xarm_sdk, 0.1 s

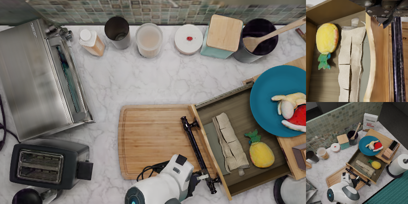R 301 -139 171, 3 -57 -82, -32 77 -55, 0. Camera 503 34 1070, 5 1 -100, 0 -100 -1
arm.set_servo_cartesian([301.5, -139.1, 170.9, -146.2, -9.2, -163.6])
arm.set_gripper_position(3)

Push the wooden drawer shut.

arm.set_servo_cartesian([293.9, -108.0, 135.2, -143.5, -10.8, -166.1])
